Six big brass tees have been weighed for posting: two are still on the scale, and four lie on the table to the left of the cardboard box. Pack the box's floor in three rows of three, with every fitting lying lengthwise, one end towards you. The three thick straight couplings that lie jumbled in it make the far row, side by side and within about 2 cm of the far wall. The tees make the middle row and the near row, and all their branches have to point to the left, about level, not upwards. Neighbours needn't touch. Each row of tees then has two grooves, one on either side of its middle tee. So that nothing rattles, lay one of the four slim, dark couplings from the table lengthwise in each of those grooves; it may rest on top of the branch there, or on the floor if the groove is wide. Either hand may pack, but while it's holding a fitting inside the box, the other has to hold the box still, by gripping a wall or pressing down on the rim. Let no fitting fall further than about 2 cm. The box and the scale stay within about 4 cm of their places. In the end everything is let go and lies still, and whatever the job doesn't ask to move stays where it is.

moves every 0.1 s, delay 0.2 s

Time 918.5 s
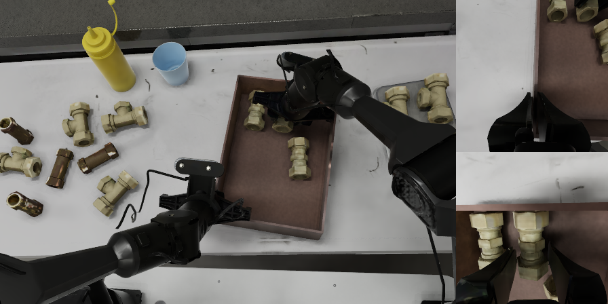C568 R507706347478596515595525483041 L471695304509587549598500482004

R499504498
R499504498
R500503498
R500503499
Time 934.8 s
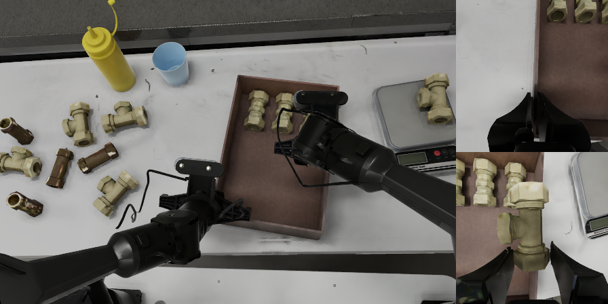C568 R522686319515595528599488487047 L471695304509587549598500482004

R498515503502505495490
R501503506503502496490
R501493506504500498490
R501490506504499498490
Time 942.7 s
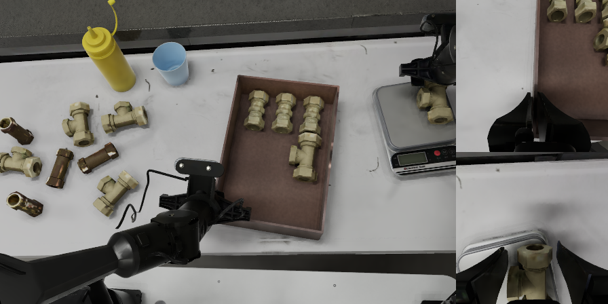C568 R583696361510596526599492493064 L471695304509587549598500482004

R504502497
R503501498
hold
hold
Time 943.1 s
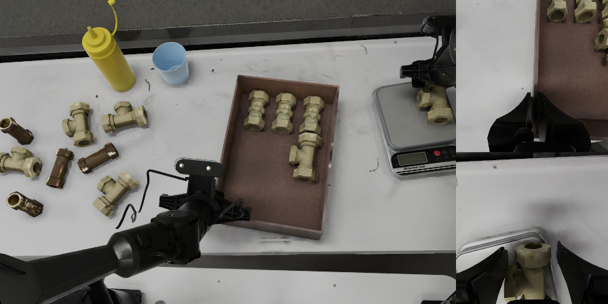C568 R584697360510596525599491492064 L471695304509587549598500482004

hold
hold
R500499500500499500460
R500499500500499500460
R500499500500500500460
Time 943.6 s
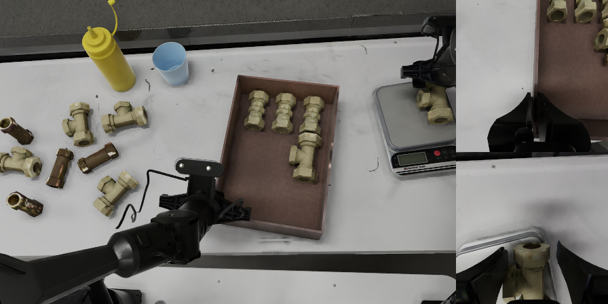C568 R584697360511596525599491492057 L471695304509587549598500482004

R500499500500500500460
R500499500500500500460
R500499500500500500460
hold
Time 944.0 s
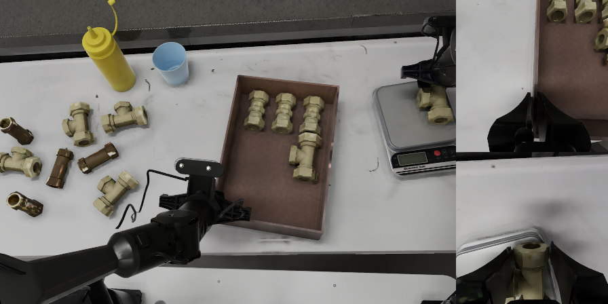C568 R584697360511596525599491492047 L471695304509587549598500482004

hold
R497486497500502500490
R494473495500504500490
R474466481499507500490
R455462470500509499490
R439466461501508499490
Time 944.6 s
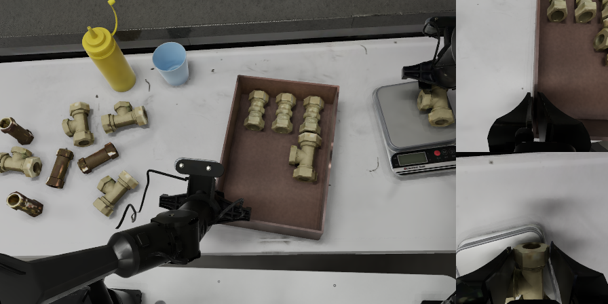C568 R584695357511597522599491489047 L471695304509587549598500482004

R433475453500506499490
R434482450500504498490
R436486449500502497490
R437489449501500497490
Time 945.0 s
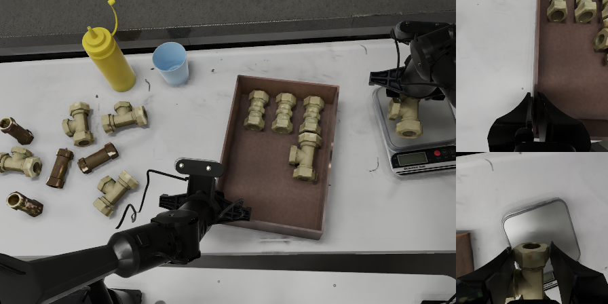C568 R563685346514596523598491481047 L471695304509587549598500482004

R438492449502499496490
R438497449504498497490
R439501450505498497490
R442510453505499497490
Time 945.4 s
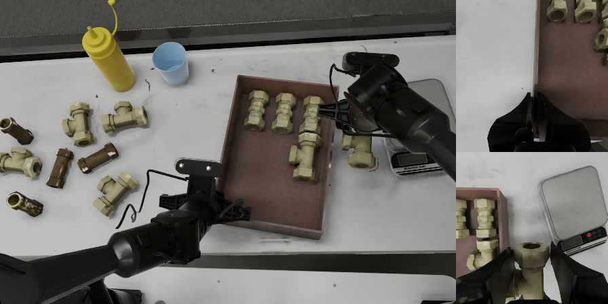C568 R540681330514596525598490483047 L471695304509587549598500482004

R446517456505501496490
R463529467503504494490
R478537478501506491490
R494528491501505492490
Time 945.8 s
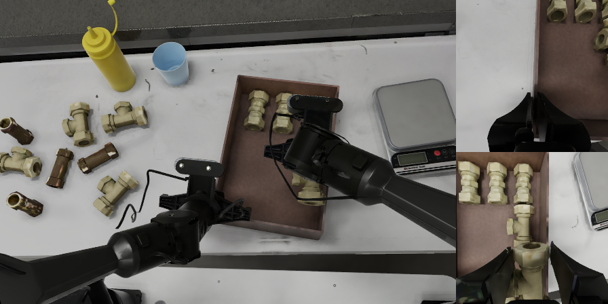C568 R517683315512594531598493484047 L471695304509587549598500482004

R501515499501502493490
R504504502502500495490
R505501503502499495490
R505501503502499495490
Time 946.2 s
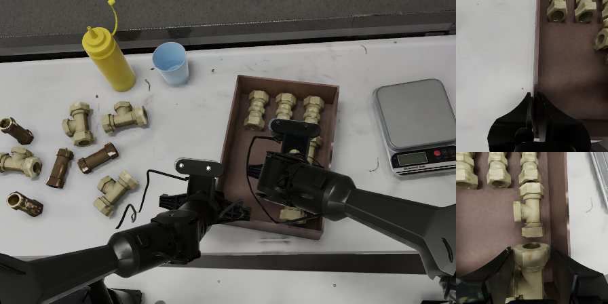C568 R512691311516594529597490479047 L471695304509587549598500482004

R506501502501499494490
R506501501501500495490
R504500500500500496490
R502499500
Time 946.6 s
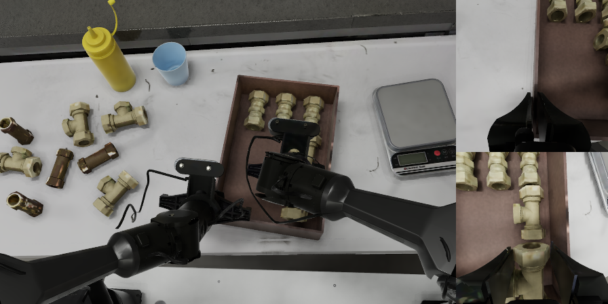C568 R513692311518593531597488480047 L471695304509587549598500482004

hold
hold
hold
hold
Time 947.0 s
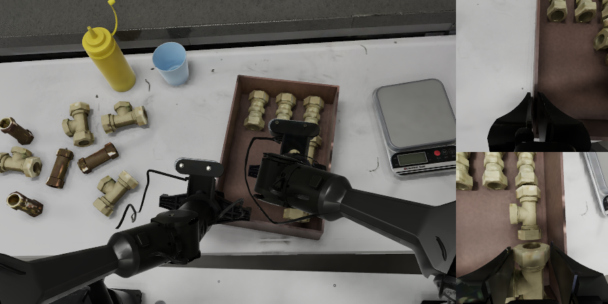C568 R514692311520593530597485480047 L471695304509587549598500482004

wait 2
R502507497498500498490
R504514495495500495490
R504527494493500493490
R503536495492500492490
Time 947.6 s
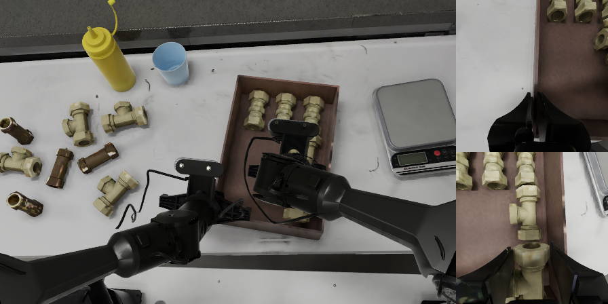C568 R514693311522593530597484480047 L471695304509587549598500482004

R502534495493500494490
R500528497495500497490
R500515498497501500490
R501507498
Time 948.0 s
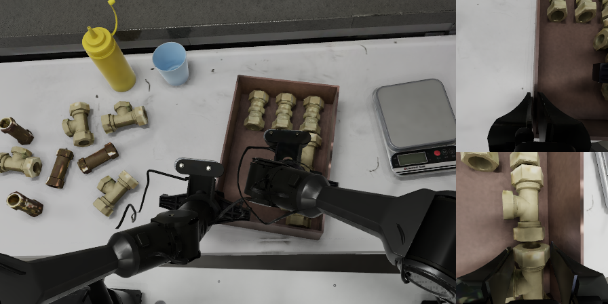C568 R515703310530592524595474482047 L471695304509587549598500482004

R502502498
R503501498
R503501498
R503501498
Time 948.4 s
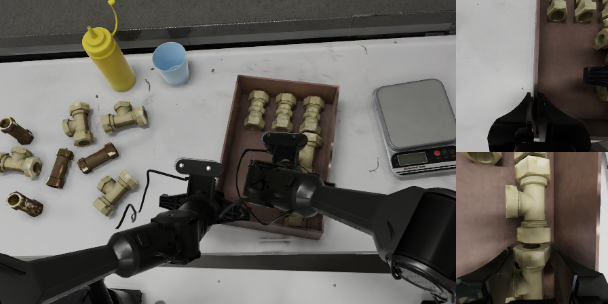C568 R514705310530593523595474483047 L471695304509587549598500482004

R502501498
R502501498
R501501498
hold
hold
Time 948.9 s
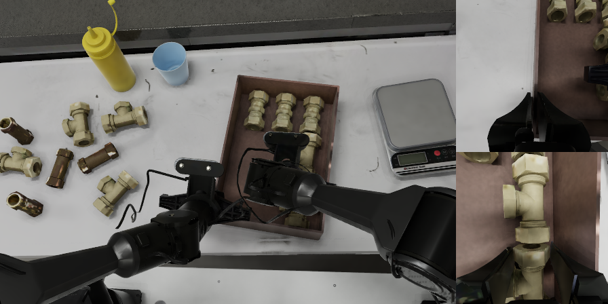C568 R515705310529593522595474481047 L471695304509587549598500482004

hold
R501500499500500500514
R501500499500500500508
R501500499500500500506
R501502499
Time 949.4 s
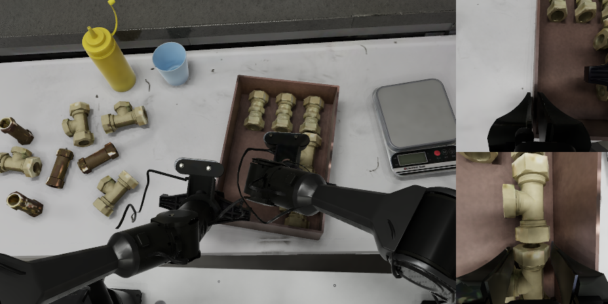C568 R514705310529593522595475481051 L471695304509587549598500482004

R501503499
R501502500
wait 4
L500500500500500500540
L500500500500500500540
L500500500500500500540
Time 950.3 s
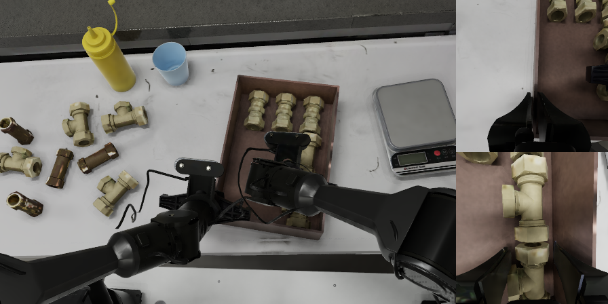C568 R515705309529593522595475481055 L471695304509587549598500482014

L500500500500500500540
L500500500500500500540
L500500500500500500536
L500500500500500500519
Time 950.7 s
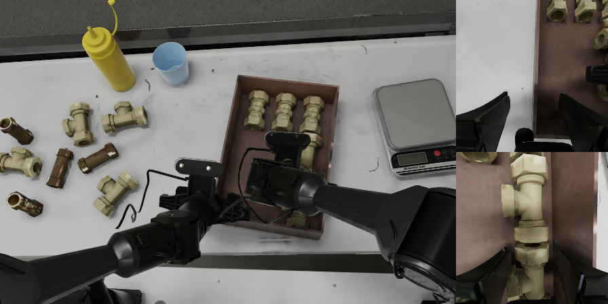C568 R515705310529593522595475481055 L471695304509587549598500482071

L500500500500500500506
hold
hold
hold
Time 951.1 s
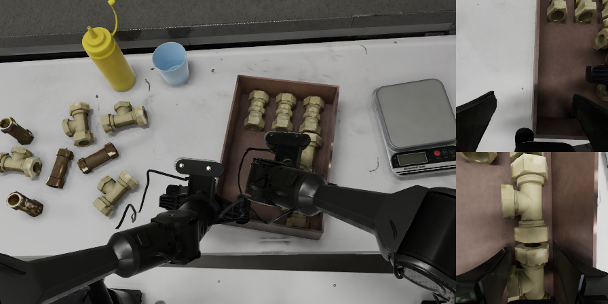C568 R515705310529593522595475481055 L471695304509587549598500482098

R494483496503499503500 L497486495500501500500
R489466492506499506500 L495472490500502500500
R493457499505499508500 L475464491500503501500
R499455508503499508500 L455463494499503502500
R513458533501500509500 L437466497499499502500
R521460552499502510500 L428470496498496502500
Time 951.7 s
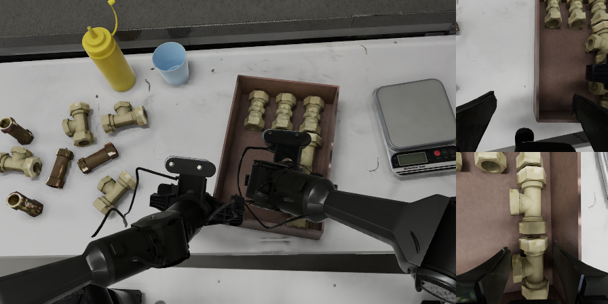C568 R513697309523594526596481481055 L467685302512586550598498479098

R527463565500502510500 L427473495498491502500
R528465569500501511500 L430474495499489501500
R527469568502499511500 L436474498501487500500
R525473568503498511500 L441473501503487500500
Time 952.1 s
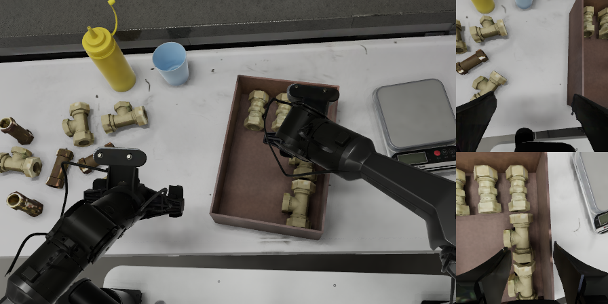C568 R522686325516596524597490477055 L442674302505587549599500490098

R519485558502495510500 L442473504504486500500
R514492551502493509500 L440472506505485500500
R504495532502494507500 L438471507507487500500
R496492519504496506500 L435470509508489501500
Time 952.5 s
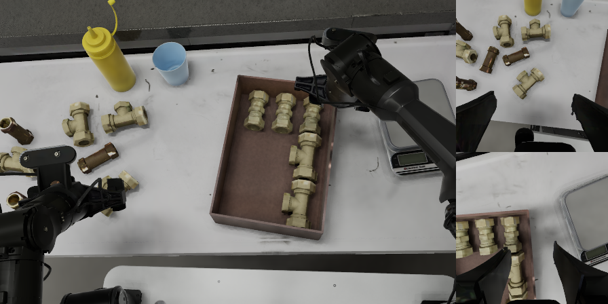C568 R533681345507597523597498477055 L419666300493586550600502509098

R490489511505497505500 L443474511508495501500
R488487509506498505500 L450478512509500502500
R488487509506498505500 L470485512508502500500
R488487509506498505500 L486491513507502499500
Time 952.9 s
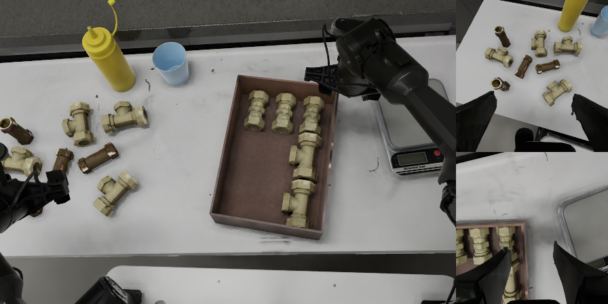C568 R537683348505598521598499480055 L397657300483583553597506522098

R490489508505498505500 L496494513506501497500
R493491505504499504500 L498495513506500496500
R496493502502500502500 L498495513506499496500
R498496501 L498494513506499497500
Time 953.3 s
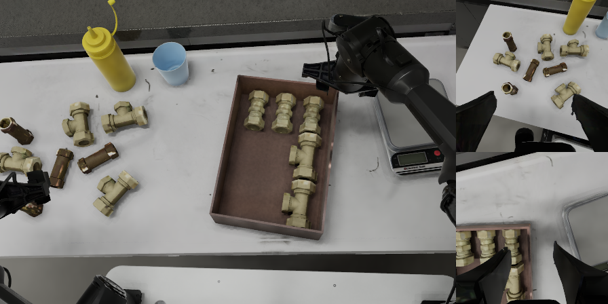C568 R535681350502597524598503481055 L393656300484583553598507519098

R499498501 L499495511505499498500
L498496508504499499500
L498497505
L498498503
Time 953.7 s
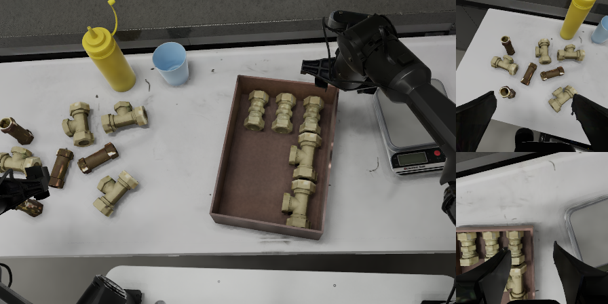C568 R534680351501597526598504481055 L394655302486582556598504520098

hold
hold
hold
hold
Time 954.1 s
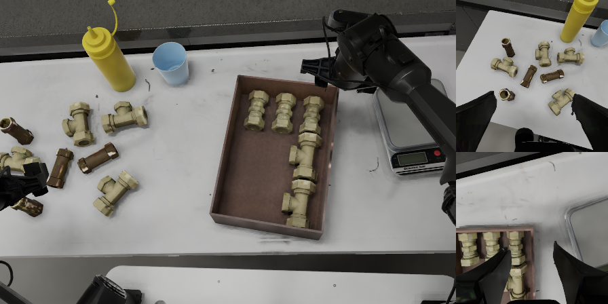C568 R534680351501597526598504481055 L393655303486581557598503520098

hold
hold
R501520500495499498473 L505511514492517506465
R501539501491499496473 L509523529483533513465
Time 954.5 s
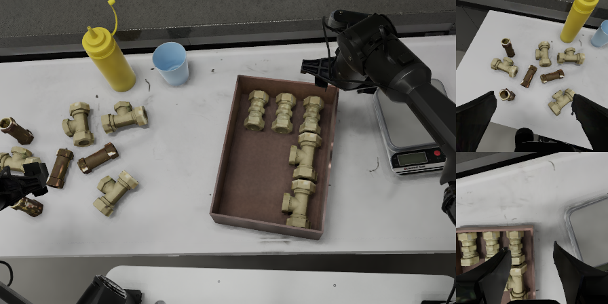C568 R534680351501597525598504480055 L393655303486581557598503520098

R501546502492499496486 L513535544479546518479
R501544503495499498500 L514544550477551520500
R501526504 L515547555479553520500
R502514502 L516546558480554520500
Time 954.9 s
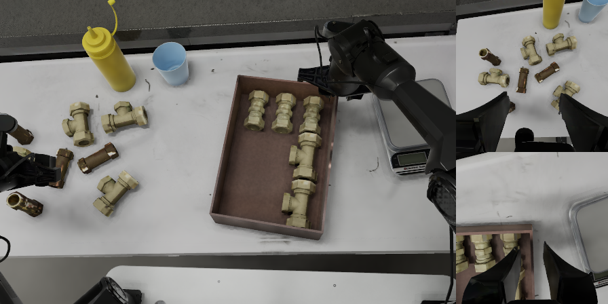C568 R533690351504598518598500481029 L397663314496588547597514482064

R503507500 L515545558481553518500
R504505499 L515543556481553517500
R504504499 L512534546482550516500
R504504499 L510526535482548514500
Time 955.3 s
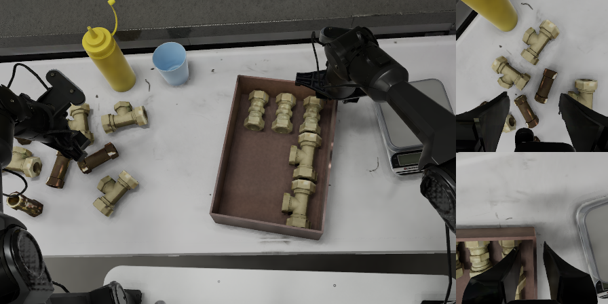C568 R533694352503598519598500481029 L404681336503596527566518427064

R503503499 L504510514487532510500
R502502499 L499497498493517507500
L497488489496507505500
L496485488498503504500
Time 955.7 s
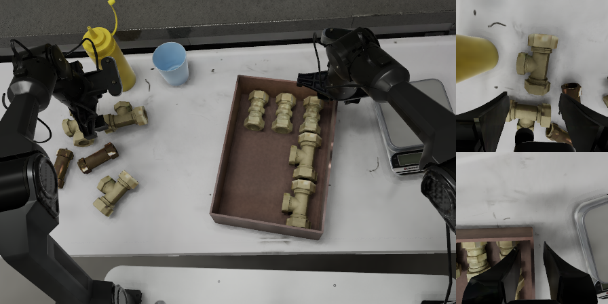C568 R534695352503598518598500481029 L409694350501599511524511403064

L496485488498503504500
L495486488498503504500
L497487490499502503500
L498491494
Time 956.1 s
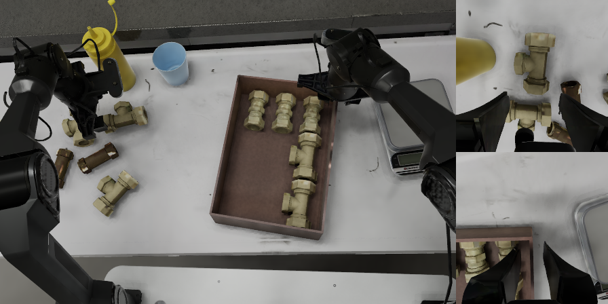C568 R534695352503598518598500481029 L408692349500600510522510403064

L499496496
L500500497
L500501498
hold
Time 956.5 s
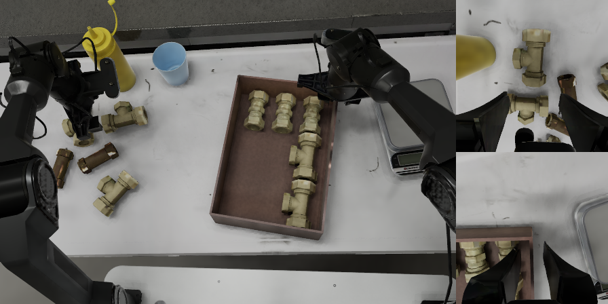C568 R534695352503598518598500481029 L408690348498599510521510403064

hold
hold
R500500500500500500472 L504522504
R500500500500500500472 L508543508
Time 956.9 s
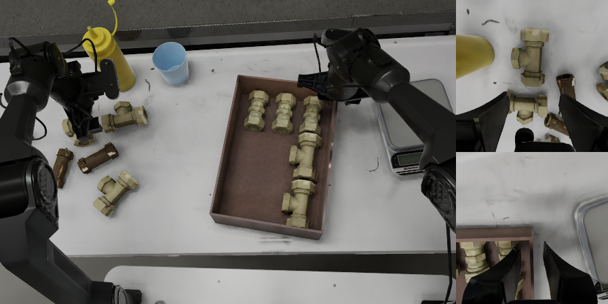C568 R534695352503598518598500481029 L408690348498600510521510403064

R500500500500500500486 L507550510
L504548510
L501529508
L500514506
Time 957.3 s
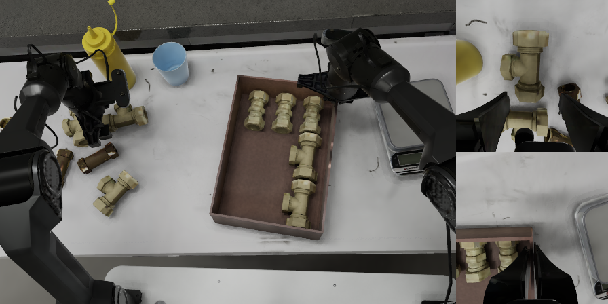C568 R534695352503598518598500481004 L410701348498600508520508402064

L501506504
L501504503
L501504503
L501503503
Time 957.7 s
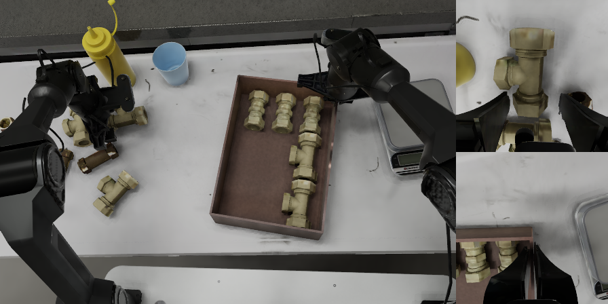C568 R534695352503598518598500481004 L410706349498600509520509402064

L500503503
L500502502
hold
hold
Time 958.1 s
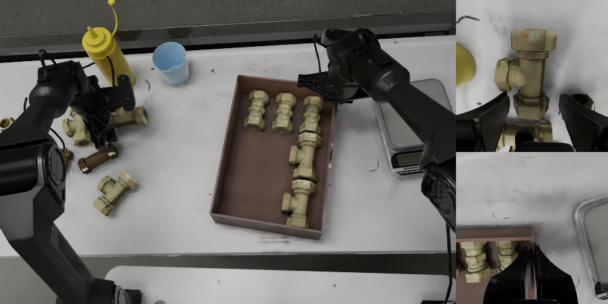C568 R534695352503598518598500481004 L410706349498600509520509403064

hold
hold
L500499501500500501460
L500500501500500501460
L500500500500500500460
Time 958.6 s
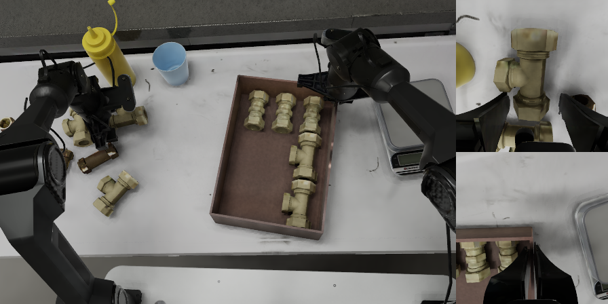C568 R534695352503598518598500481004 L410707349498600509521509403057

L500500500500500500460
L500500500500500500460
L500500500500500500460
hold
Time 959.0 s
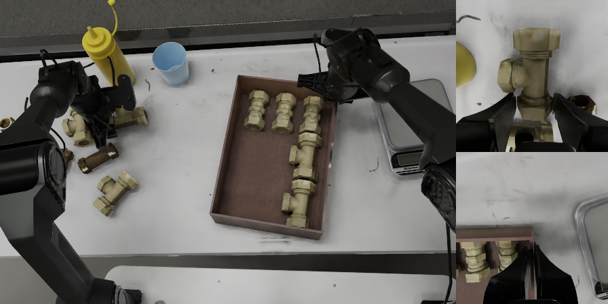C568 R534695352503598518598500481004 L410707350498600509521510403047

hold
L503483498500495500490
L505467497500490500490
L527457491500479499490
L547450487502470499490
L565454483503467499490
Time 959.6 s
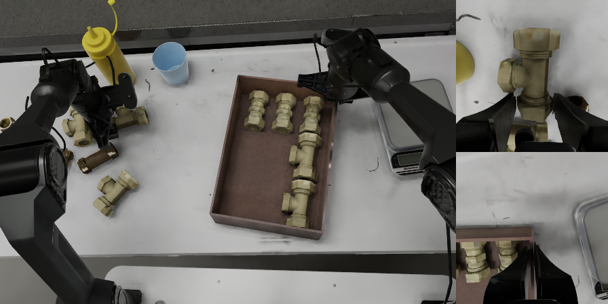C568 R534695352503598518598500481004 L412703347497600506531507405047

L574463477503468498490
L576472473503471498490
L576476472503473499490
L576479474504474499490
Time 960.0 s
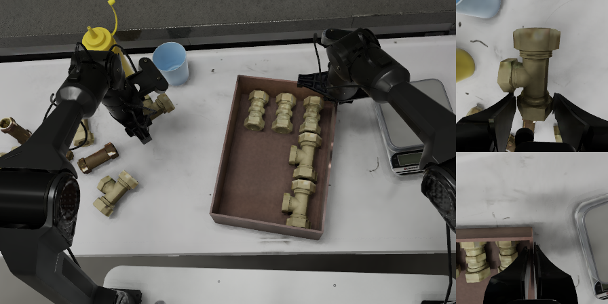C568 R534695352503598518598500481004 L437691340496600507561508421047

L575481475506474498490
L576483476507473497490
L576484478509471496490
L571487481509467495490
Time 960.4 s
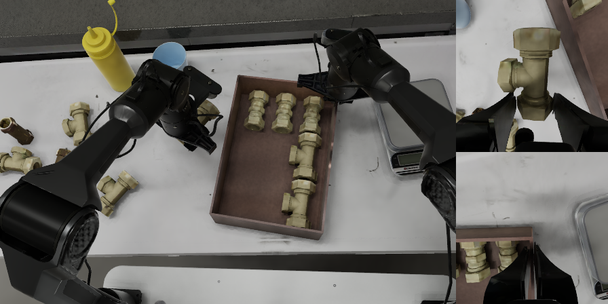C568 R534695352503598518598500481004 L463688329494599508580510441047

L566493484508464495490
L541509492504471498490
L520522499502479501490
L504516504501489502490
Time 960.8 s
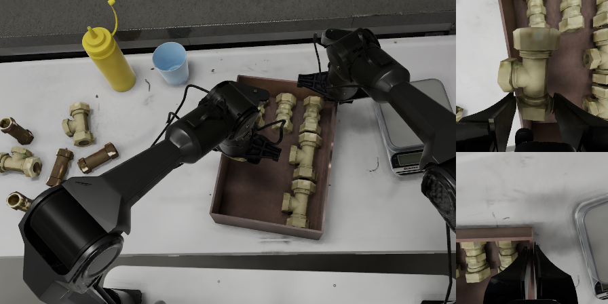C568 R534695352503598518598500481004 L485687321495599512595509469047

L499505508503494501490
L497496508504498501490
L497493507504500500490
L497493507504501501490
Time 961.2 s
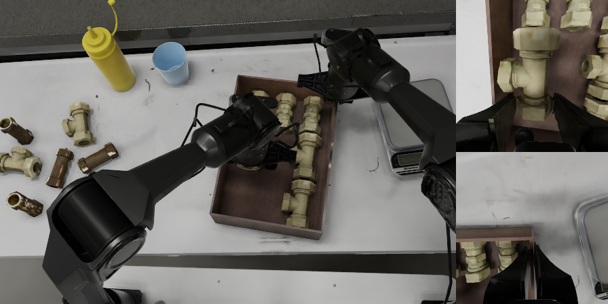C568 R534695352503598518598500481004 L488693320491599509598510483047

L498494506503501500490
L498494505
L499494504
L500495503
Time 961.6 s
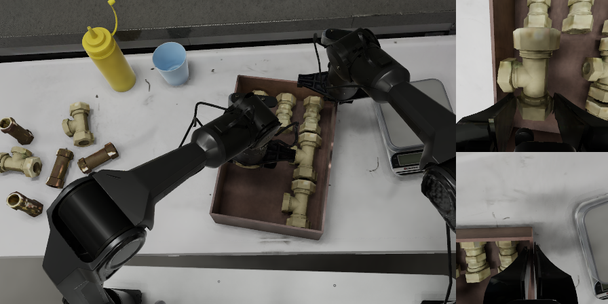C568 R534695352503598518598500481004 L487693320490599511598511483047

L500496502
L500498502
L500498501
hold
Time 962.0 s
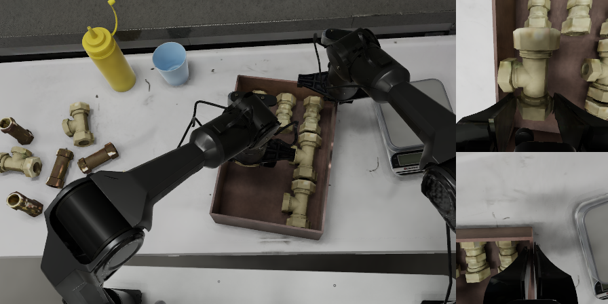C568 R534695352503598518598500481004 L487692321491599512598511483047

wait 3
L498518502496500504490
L496537503492500508490
L496544502491500508490
L495543498492500507490
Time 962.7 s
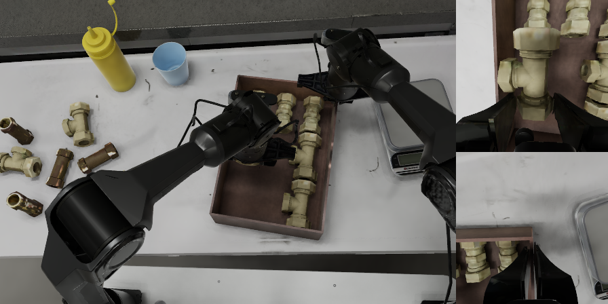C568 R534695352503598518598500481004 L487693322490599511598512483047

L497526497495500504490
L498513497498500502490
L498506497
L497504496
